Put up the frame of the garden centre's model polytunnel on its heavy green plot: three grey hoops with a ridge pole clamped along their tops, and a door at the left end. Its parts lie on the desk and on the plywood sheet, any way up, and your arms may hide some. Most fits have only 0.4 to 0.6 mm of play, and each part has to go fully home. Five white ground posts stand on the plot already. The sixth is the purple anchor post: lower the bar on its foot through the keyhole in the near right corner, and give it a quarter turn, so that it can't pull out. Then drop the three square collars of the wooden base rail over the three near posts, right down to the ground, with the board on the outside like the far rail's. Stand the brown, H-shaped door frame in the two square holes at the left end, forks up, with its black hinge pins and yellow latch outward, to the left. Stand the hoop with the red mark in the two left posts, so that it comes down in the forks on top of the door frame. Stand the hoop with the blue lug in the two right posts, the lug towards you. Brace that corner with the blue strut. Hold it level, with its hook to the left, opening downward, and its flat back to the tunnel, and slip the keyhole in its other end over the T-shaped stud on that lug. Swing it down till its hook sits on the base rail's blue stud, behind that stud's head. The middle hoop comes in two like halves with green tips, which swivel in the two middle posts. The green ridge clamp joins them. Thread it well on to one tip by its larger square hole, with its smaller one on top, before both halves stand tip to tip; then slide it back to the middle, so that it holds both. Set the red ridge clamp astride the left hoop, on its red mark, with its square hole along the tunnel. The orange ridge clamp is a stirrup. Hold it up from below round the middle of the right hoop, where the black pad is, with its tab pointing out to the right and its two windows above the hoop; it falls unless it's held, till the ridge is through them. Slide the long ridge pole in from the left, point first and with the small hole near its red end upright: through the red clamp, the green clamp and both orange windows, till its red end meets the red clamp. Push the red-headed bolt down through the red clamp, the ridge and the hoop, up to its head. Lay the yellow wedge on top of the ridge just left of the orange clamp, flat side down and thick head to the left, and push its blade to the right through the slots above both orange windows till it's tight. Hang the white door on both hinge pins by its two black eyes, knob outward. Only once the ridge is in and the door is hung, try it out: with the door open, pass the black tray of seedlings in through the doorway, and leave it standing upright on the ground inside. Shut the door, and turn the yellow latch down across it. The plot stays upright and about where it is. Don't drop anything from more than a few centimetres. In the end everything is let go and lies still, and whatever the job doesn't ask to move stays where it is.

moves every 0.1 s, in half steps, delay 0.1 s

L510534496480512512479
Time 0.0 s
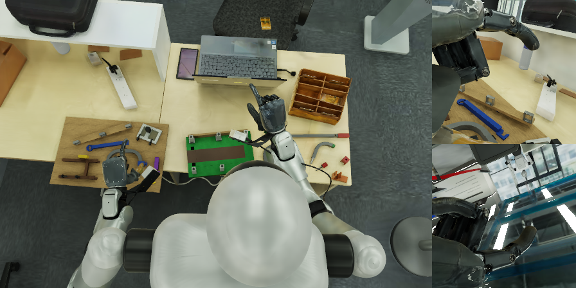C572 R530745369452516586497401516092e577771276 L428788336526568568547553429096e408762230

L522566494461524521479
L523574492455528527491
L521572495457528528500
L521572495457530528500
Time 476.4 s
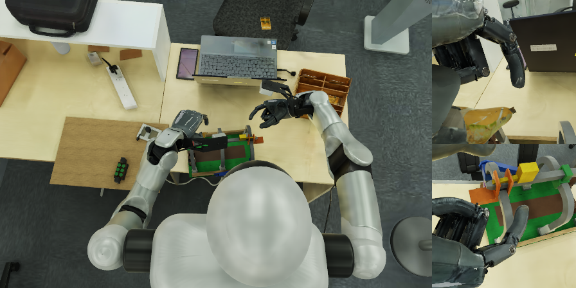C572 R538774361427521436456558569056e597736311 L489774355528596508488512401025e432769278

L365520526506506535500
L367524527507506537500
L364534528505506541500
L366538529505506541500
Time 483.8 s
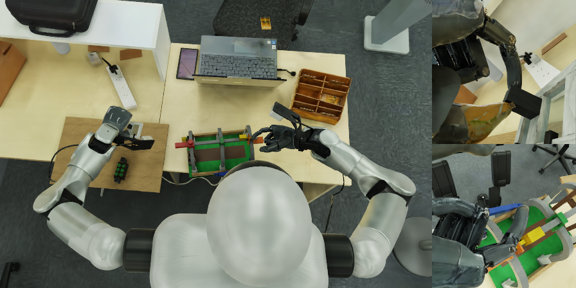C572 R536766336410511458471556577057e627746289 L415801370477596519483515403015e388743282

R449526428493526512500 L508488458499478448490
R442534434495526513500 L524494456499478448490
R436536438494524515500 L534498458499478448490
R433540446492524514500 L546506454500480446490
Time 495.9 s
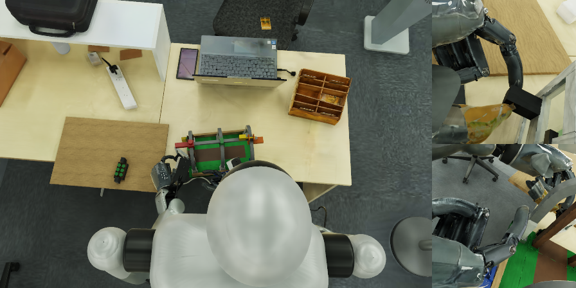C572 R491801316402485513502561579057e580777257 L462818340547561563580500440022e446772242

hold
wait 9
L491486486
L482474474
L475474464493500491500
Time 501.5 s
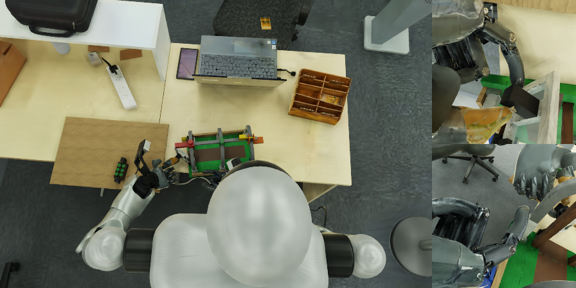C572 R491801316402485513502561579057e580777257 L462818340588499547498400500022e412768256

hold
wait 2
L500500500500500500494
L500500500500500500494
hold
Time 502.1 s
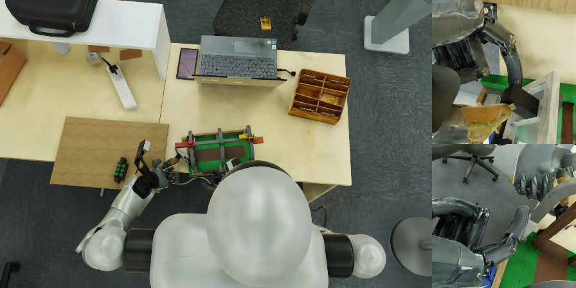C572 R491801316402485513502561579057e580777257 L462818340588499547498400500017e412768256

hold
hold
hold
L500500500500500500487
L500500500500500500487
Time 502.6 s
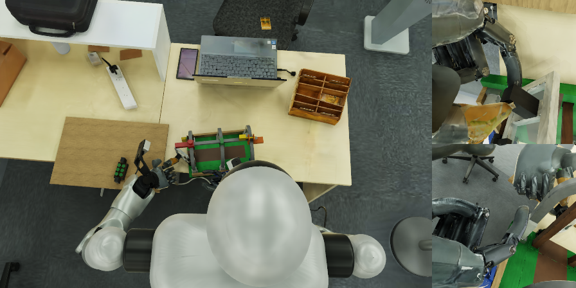C572 R491801316402485513502561579057e580777257 L462818340588499547498400500016e412768256

L500500500500500500488
L500500500500500500488
L500500500500500500488
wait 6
R500460500
R500420500
R500396500
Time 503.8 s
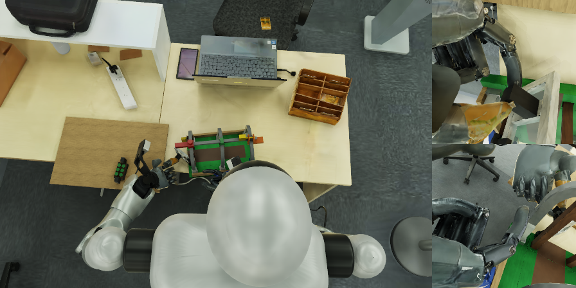C572 R491796316402486514502562579057e580777256 L462818340588499547498400500015e412768256

R500400500e492502477
R500398500e481502473
R500400500
R501438503
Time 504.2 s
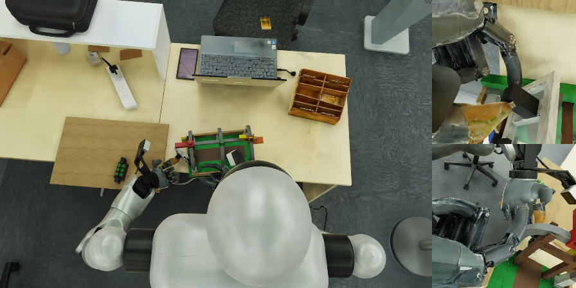C572 R491776316402487513502562579057e580777254 L462818340588499547498400500015e412768256

R500476500e493500497
Re495500491
hold
hold
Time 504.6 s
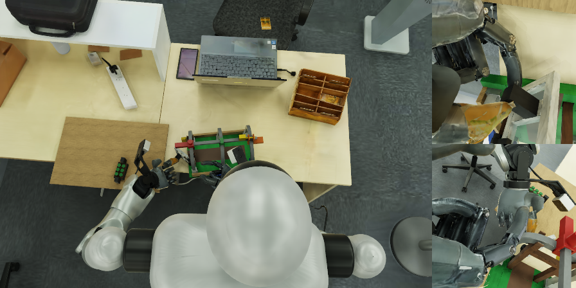C572 R491771316402486513502561579057e579777254 L462818340588499547498400500015e412768256

hold
R505498504503502499500e501500498
R523498513508506497500e508502490
R547500523516510493500e520502482
R574506531522512487500e533504472
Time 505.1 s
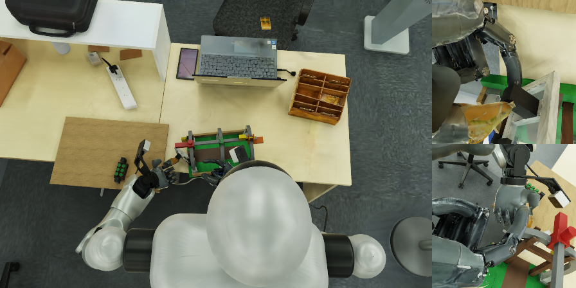C572 R494770318402487515505558582057e580777252 L462818340588498547498400500015e412768256

R596508536529514481500e542502465
R615510535534516473500e551500458
R629514527536516463500e557496454
R638518520538516453500e564492448
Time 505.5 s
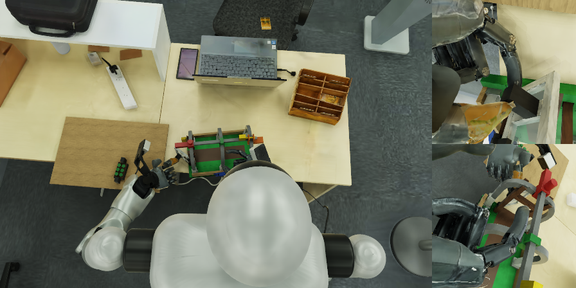C572 R514771325403498523521535591057e588777245 L462818340588498547498400500015e412768256

R645520510540512443500e567486445
R648522501537508433500e570480444
R649524492532504425500e572474444
R646524485525500420500e570468448
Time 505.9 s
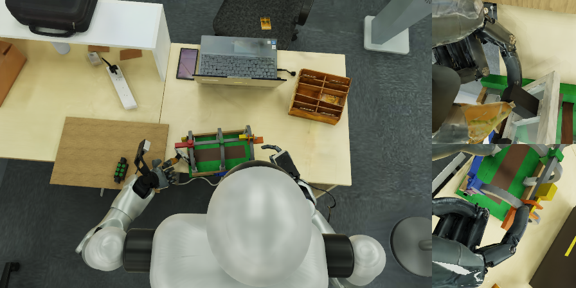C572 R543775327411532534534495594057e602774235 L462818340588498547498400500015e412768256

R643520481521500416500e569464452
R640516478517498414500e566460457
R634510478512496416500e562458462
R625504478506498421500e556458468
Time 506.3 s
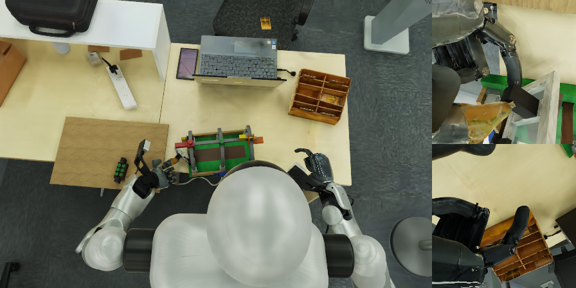C572 R572779324444572541520464591057e615767226 L462818340588498547498400500015e412768256

R613496480503498428500e549460474
R597490483502498436500e542462480
R581486487501500449500e534468485
R558486491500500463500e525476491
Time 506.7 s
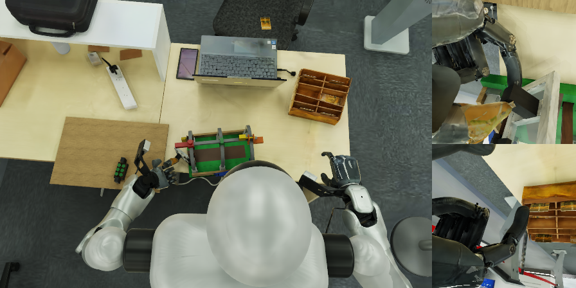C572 R594778320484589542499457590057e624760221 L462818340588498547498400500015e412768256

R533492494500500478500e515486495
R512498496501500492500e505494498
hold
hold
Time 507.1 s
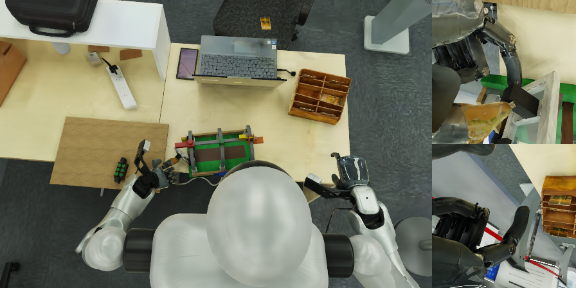C572 R600777319496590542494457590057e627757220 L462818340588498547498400500015e412768256

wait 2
R500534500
R500570500
R499558497
R499520497
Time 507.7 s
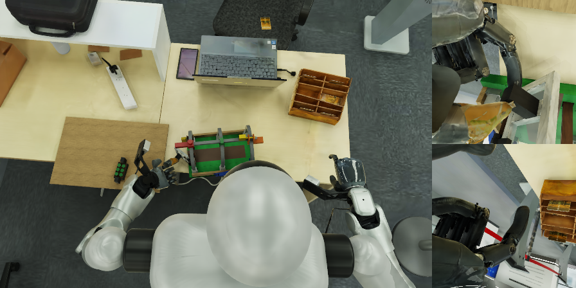C572 R600784319497590543493457590057e625758219 L462818340588498547498400500015e412768256

hold
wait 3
L500500496500496500490
L499500491500492500490
L499500487500490500490
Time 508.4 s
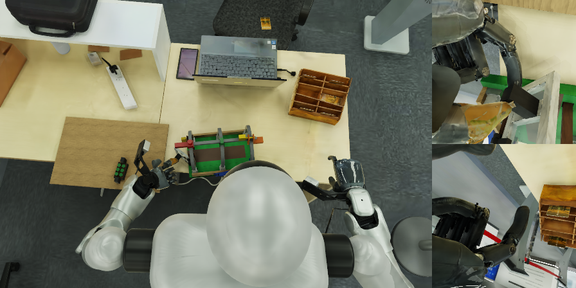C572 R600785319497590543493457590057e625758219 L462818340588499548498400500015e412768256

L500500485498490499490
L500502489498492499490
L500502489500492500490
L501502487500492500490
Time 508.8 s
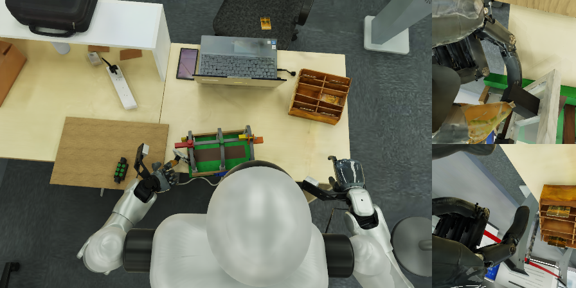C572 R600785319497590543493457590057e625758219 L462818338584499554498400500015e413769252

L501502486500490500490
L501502486500490500490
L503502488498492499490
L503502488498494499490
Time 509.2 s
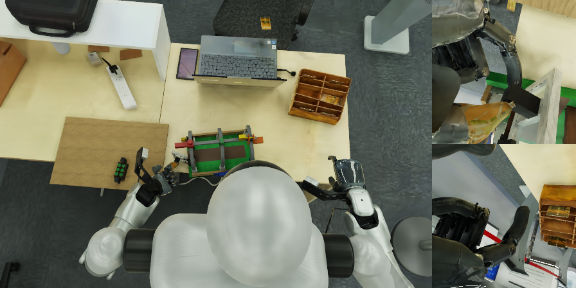C572 R600785319497590543493457590057e625758219 L462818336581498559498400500015e415769248

L503502486500492500490
L504502484499490502490e529506471
L506502485499490502490e533506470
L504504489498492499490
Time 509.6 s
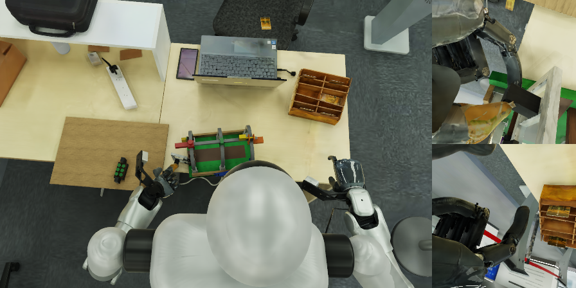C572 R600785319497590543493457590057e625758219 L462818334577499563499400499015e418770245

L505504487499492497490
L505502487498490499490
L508502484498490499490
L508502484500490500490
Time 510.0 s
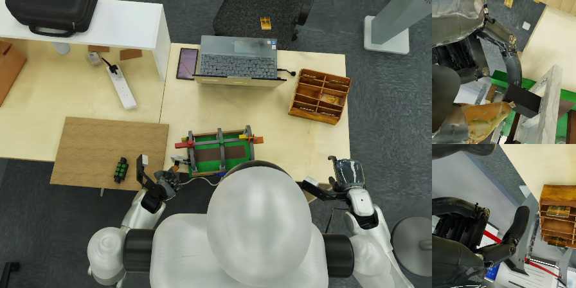C572 R600785319497590543493457590057e625758219 L463818332573499568499400500015e422770242

L507502488500494500490
L507502488498494499490
L507502488498492499490e539502477
L510502487498490499490e548502472
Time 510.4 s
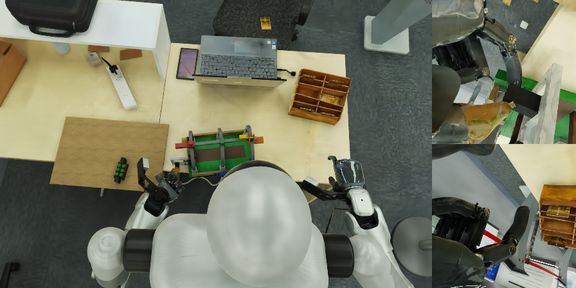C572 R600785319497590543493457590057e625758219 L464818331570499572499400499015e425770239

L512502485499488497490
L509502488499492497490
L511502489498494499490
L511502489500492500490e542498480
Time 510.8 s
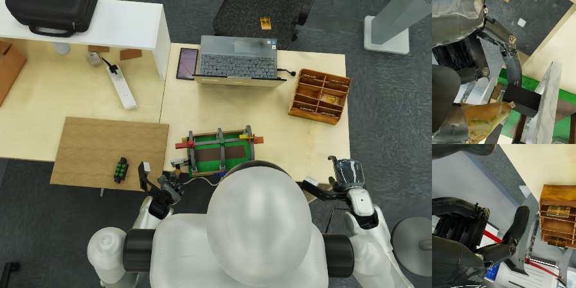C572 R600785319497590543493457590058e625758219 L465818329565499576499400500015e432771235

L513502488500490500490e550496477
L516502487499488497490
L513500490499494497490
L513500490499494497490
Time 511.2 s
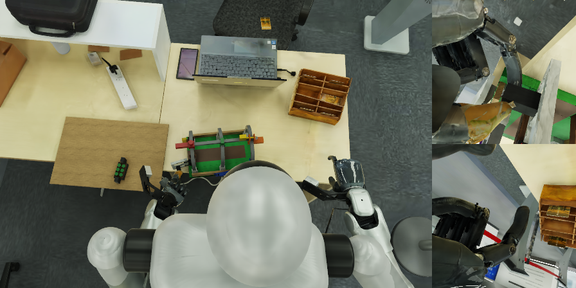C572 R600785319497590543493457590058e625758219 L466818328560499580499400499015e439770232

Re502500501 L509500493e518498492
L511500494499494497490e527496491
Re500500500 L509500495e510498496
Re500500500 L508500497e494500500
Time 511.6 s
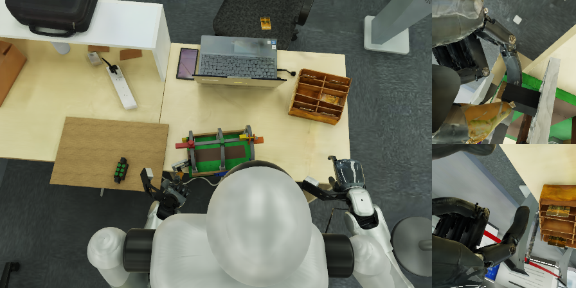C572 R600785319496590543494457590058e625758219 L467818327556499583499400500015e442770230

L510500496500498500490
Re502500501 L508500497e501500498
L510500496500494500490
Re500500500 L509500495e503500497
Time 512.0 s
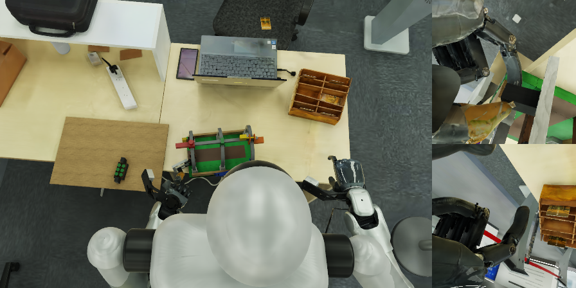C572 R600785319496590543493457590058e625758219 L468818326554499584499400499015e442770230

L509500495
Re500500500 L505500498e498500499
L504500500
L505500498
